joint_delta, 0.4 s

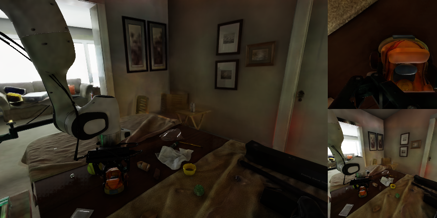R joints 15 16 -3 -152 1 168 -48, 405 85 45, 1 0 -100, -87 50 0, 65. Camera 203 -467 487, 63 73 -26, 76 -65 -2

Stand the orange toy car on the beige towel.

R553371521495474372609460
